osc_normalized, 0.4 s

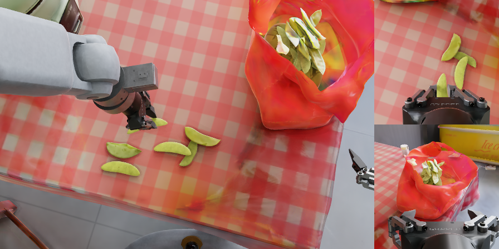R 300 -338 177, 79 22 -58, 26 -96 -1, 102. L 375 84 55, -2 -30 -95, -100 -7 4, 22. Camera 96 14 1021, 27 0 -96, 0 -100 0

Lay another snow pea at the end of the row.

[0.000, 0.000, 0.000, 0.000, 0.000, 0.000, -1.00, -0.059, 0.160, -0.042, -0.012, -0.027, -0.249, 0.61]
